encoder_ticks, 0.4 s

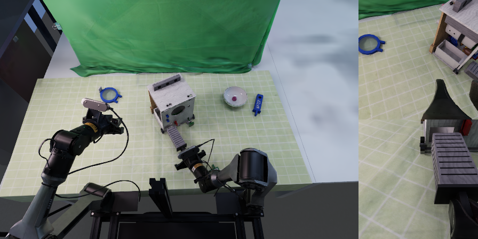R joints 77 102 -21 54 -58 -15, 201 -32 40, 76 41 -51, 48 -88 2, 8. L joints -19 46 -56 1 55 -1, 226 222 288, 69 -25 -68, -31 -95 4, 32. Camera -136 -10 934, 49 0 -87, 1 -100 0
2923,3207,1810,2660,1387,1880,8,1828,2570,1407,2054,2679,2038,32

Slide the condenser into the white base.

2900,3226,1796,2624,1386,1897,0,1828,2570,1407,2054,2679,2038,32
